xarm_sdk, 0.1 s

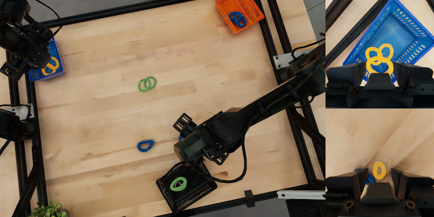R -151 -90 14, -10 14 -98, -79 -62 0, 44. L 210 353 68, 1 1 -100, 74 -67 0, 48. Camera -130 9 714, 15 -2 -99, -20 -98 -1
right.set_servo_cartesian([-150.6, -90.4, 14.3, -179.7, 10.1, -51.8])
right.set_gripper_position(467)
left.set_servo_cartesian([209.5, 352.8, 67.5, -180.0, -0.5, 47.6])
left.set_gripper_position(513)

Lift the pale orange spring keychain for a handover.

right.set_servo_cartesian([-151.3, -90.3, 12.7, -179.8, 9.8, -51.8])
right.set_gripper_position(0)
left.set_servo_cartesian([209.6, 352.8, 53.8, -180.0, -0.4, 47.5])
left.set_gripper_position(123)
